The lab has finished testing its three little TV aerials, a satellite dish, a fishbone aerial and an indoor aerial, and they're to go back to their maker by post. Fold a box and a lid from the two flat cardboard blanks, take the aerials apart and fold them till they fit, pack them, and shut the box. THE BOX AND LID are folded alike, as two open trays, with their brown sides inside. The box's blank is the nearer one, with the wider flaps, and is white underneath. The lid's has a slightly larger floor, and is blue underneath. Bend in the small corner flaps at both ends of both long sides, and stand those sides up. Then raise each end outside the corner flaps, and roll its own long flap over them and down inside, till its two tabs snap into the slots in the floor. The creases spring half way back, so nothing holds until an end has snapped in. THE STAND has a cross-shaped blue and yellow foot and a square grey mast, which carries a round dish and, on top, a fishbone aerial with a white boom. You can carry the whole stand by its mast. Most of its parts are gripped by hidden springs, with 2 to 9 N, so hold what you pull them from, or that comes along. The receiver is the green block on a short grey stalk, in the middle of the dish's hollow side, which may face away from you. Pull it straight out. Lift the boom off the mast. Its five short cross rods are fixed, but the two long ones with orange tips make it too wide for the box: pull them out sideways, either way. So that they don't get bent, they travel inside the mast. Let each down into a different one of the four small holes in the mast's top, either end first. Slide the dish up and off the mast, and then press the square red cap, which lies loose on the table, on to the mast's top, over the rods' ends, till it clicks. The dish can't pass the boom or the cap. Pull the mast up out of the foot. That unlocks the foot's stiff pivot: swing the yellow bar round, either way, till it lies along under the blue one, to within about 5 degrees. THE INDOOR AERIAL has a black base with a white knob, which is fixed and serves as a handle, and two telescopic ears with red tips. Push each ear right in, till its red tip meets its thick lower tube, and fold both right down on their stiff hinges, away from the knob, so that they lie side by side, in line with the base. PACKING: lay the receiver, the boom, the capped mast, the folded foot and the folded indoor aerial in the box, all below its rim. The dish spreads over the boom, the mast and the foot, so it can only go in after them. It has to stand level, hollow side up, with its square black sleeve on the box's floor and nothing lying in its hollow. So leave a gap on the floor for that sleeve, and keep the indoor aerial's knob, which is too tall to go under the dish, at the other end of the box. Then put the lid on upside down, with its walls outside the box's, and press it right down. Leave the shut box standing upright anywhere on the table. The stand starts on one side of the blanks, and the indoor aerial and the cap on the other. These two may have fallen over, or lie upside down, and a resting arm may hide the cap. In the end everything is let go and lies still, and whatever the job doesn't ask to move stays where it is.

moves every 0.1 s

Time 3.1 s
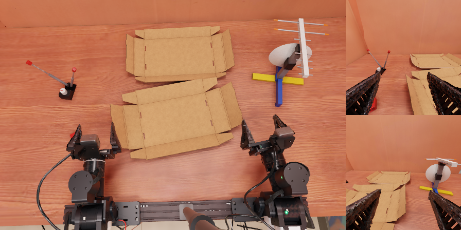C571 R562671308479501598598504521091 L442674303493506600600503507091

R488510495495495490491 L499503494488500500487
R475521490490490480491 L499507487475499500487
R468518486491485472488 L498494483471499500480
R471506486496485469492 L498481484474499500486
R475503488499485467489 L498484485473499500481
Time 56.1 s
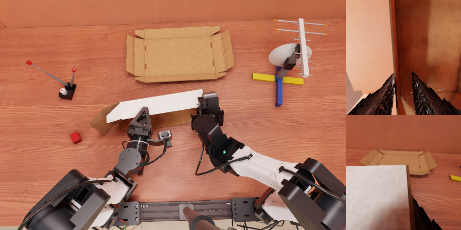C571 R523692331486540591599500515008 L478682316513507599495600493031

R505503501 L486485459495497487500
R506504500500503499492 L480481478497494474500
R517504500500506499492 L481477497492492464491
R527505500500508499492 L485473504488492459491
R537506499500511499492 L489459510488491453491
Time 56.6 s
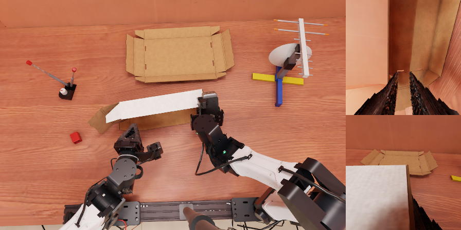C571 R523692331486540591599500515008 L468685306506528596516595472021

R544507498499513499492 L495452512489493450495
R542513498499512499492 L497456511488494450494
R538519498500511498492 L499458510487496451500
R530519497499509497492 L501459509487497452494
R525519496497508496492 L503461509486499454495
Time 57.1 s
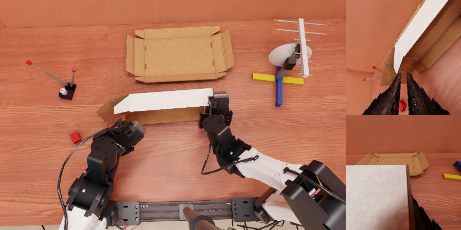C571 R530692332490537593600503509008 L459678309507549587565564459011

R523519495496507495492 L505464509485500455500
R523519495496507495492 L506464509485501456500
R523519495496507495492 L506462509486501456492
R523519495496507495492 L505461510487500457492
R523519495496507495492 L510464509495503469500
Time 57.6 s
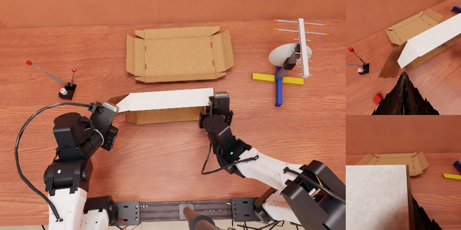C571 R530692332491536593600504508008 L453674310526565571590510458000

R521519495496506495492 L513468508503505481500
R521519494496506494492 L513473505506505490500
R520519494496506494492 L508474505507504494500
R520519494496506494492 L505475506507503496500
R520519494496506494492 L504475506508502497500
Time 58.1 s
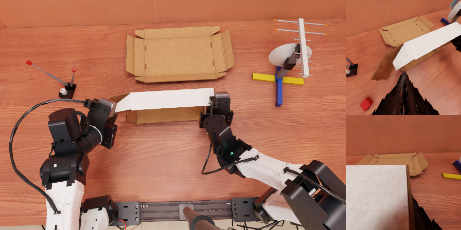C571 R531692332491536593600505508008 L456673310535564569590499456000

R520519494496506494492 L502476506508502498500
R520519494495506494492 L502476506508502498500
R520519494495506493492 L502476506508502498500
R519518495496506494492 L502476507508502499500
R519518495496506494492 L502476507508502499500
R520519494495506493492 L502476507508502499500
R519519494495506493492 L502476507508502499500
R519518495496505493492 L502476507508502499500
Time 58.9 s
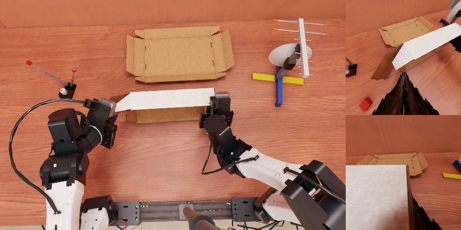C571 R531692332491536593600505508008 L456673310535563569590498456000

R519517495496505494492 L502477507508502499500
R519519494495505493492 L501481505506501499500
R519519494495505494492 L501488503504501499500
R519518495496505493492 L500490502503501499500
R519518494496505493492 L500491502503501499500
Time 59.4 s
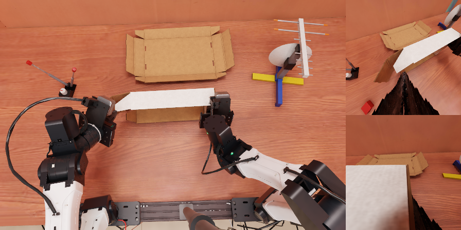C571 R531692332491536593600505508008 L456669311537561571589499455000

R519519494495505493492 L500491502503500500500
R519519494495505494492 L501492502503501500500
R519518494496505494492 L500492502
R519518495496505493492 L500492502503500500500
R519519494495505493492 L500492502503500500500
R519519494495505493492 L500492502503500500500
R519518494496505493492 L501492510504500500500
R519517495496505492492 L502493519504499500500
R519516494495505491492 L503496524503498500500
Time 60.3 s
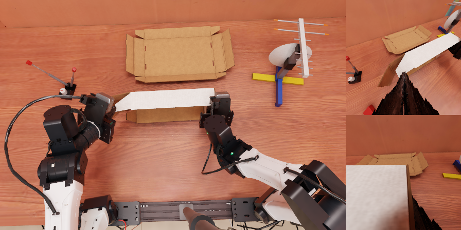C571 R531692332491536593600505508008 L456667315537556574589501455000

R519515494496506491492 L503500525501497500500
R519513495496506491492 L502512517500496501500
R518512495497505490492 L501520510500497501500
R518512495497505491492 L502530504
R518512495497505491492 L503543500495498500500
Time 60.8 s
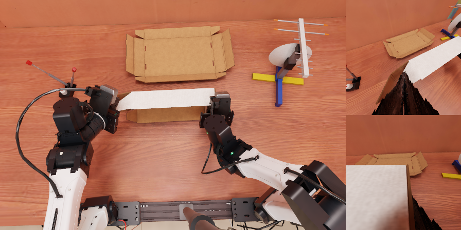C571 R531692332492536593600505507008 L458671322536554577590503456000

R518512495497505491492 L504545499495498500500
R517512495497505491492 L504544499495498501500
R518512495497505491492 L503543498495498501500
R517512495497505491492 L503544498495499501500
R517512495497505491492 L503545497495499501500
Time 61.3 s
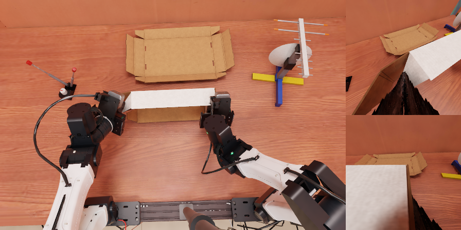C571 R531692332492536593600504507008 L459683324535553577590502457000

R517512495497505491492 L504546496495499501500
R516512495497504491492 L498519489495499501500
R516512495497504492492 L491492482495499501500
R516512495497504492492 L486465482
R516512495497504492492 L484444490506500501500
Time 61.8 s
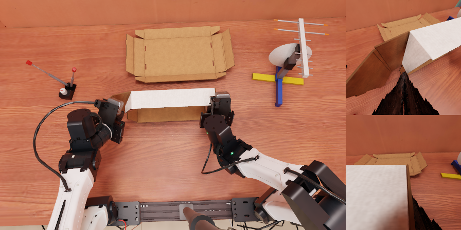C571 R532692332493536593600504506008 L457685317534560572591498459000

R516512495497504492492 L484442493507503501514
R516512495497504492492 L484448491506505500506
R515512495497504492492 L473471499511512497514
R515512495497504492492 L464491506516519494511
R515512495497504492492 L461506509518527492524
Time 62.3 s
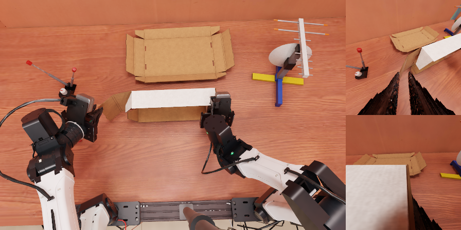C571 R532692332493536593600503506008 L441673316538553576591496458022

R515512496497504492492 L464510509520532491517
R514512496497504493492 L472508512525531493519
R514512495497503493492 L475506517531528496512
R514512495497503493492 L492519523527519500505
R514512495497503493492 L504533528523511504500
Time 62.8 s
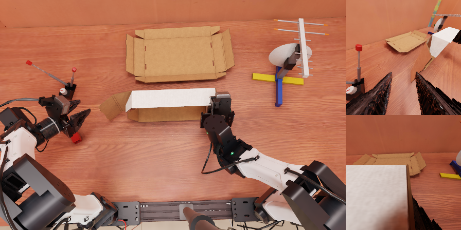C571 R532692332493536593600503506008 L426685325562535570575501434045

R514512495497503493492 L513523515512505501500
R514512495497503493492 L520518499498503492500
R514512495497503493492 L513508494496502491500
R514512495497504493492 L510505495497502493500
R514512495497504493492 L509505495498502495500
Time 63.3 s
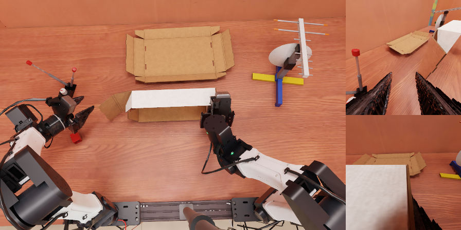C571 R532692332494536593600503506008 L428689327563531571573506432045

R514512495497504493492 L508505496498502495500
R514512495497503493492 L508505496498502495500
R514512495497503493492 L508505496499502496500
R513512495497503493492 L508505497499502496500
R513512495497503493492 L508505496499502496500
R513512495497503493492 L508505496498502496500
R514512495497503494492 L508505496498502496500
R513512495497503494492 L508505497499502496500
R513512495497503494492 L508504497499502496500
R513512495497503494492 L508505496499502496500
R513512495497503494492 L508505496499502496500
R513512495497503494492 L508505496498502496500
R513512495497503494492 L508505496499502496500
R513512495497503494492 L508505497499502496500
R513512496497503494492 L508505496499502496500
R513512496497503494492 L508505496498502496500
R513512495497503494492 L508505496498502496500
R513512495497503494492 L508505497499501496500
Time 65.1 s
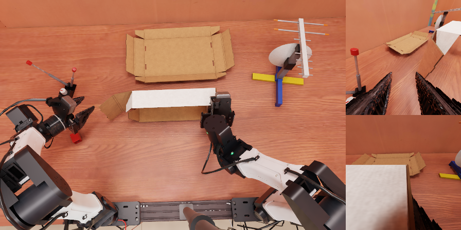C571 R532692332494536593600502506008 L429689327564531571573504432045

R513512496497503494492 L507504497499501496500
R513512496497503494492 L508505496498502496500
R512512496497503494492 L509505495498502496500
R512512495497503494492 L508505496499502497500
R512512495497503494492 L508505496499502497500
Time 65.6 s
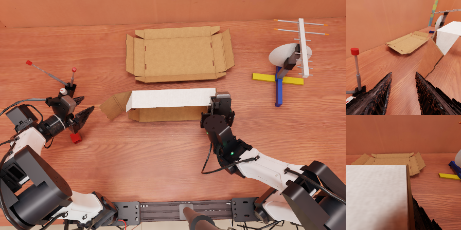C571 R532692332494536593600502505008 L428689327563531571573504432045

R512512496497503494492 L508505496499502496500
R512512495497503494492 L519504495499503497500
R512512495497503494492 L530503494499503497500
R512512495497503494492 L539502493498504497508
R512512496497503494492 L540499492496503497508
R511512495497503495492 L538500492495502498507
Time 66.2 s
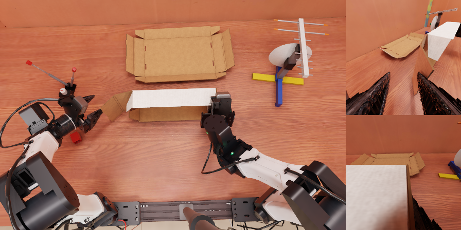C571 R533692332495536593600501505008 L439688327567530568570507429053

R511512495497502495492 L537503492494501498500
R511512495497502495492 L536504491494503498506
R511512495497502495492 L535506490493505498505
R511512496497502495492 L532507486494517499506
R511512496497502495492 L531507482495529500500
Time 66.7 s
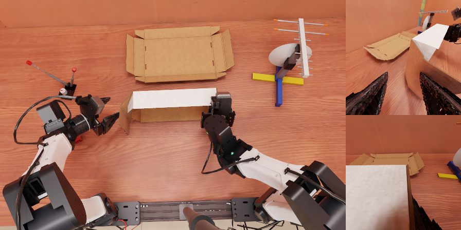C571 R533692332496536593600501504008 L452689323575536556562492422062

R510512496496502495492 L530501486505537503506
R510512495496502495492 L530495493519540505500
R509512496497502495492 L531495495525536504506
R509512496497502496492 L532497496524532503500
R509512496497502496492 L522499497520521501500
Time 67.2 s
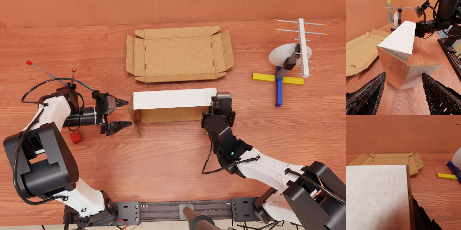C571 R533692332496536593600500504008 L464689318592536518522493403071

R508512496497502496492 L512501499515512501500
R509512496497502496492 L504501500509505500500
R508512496497501496492 L504501500504503499500
R508512496497501496492 L504501500502502499500
R508512496497501496492 L504501500
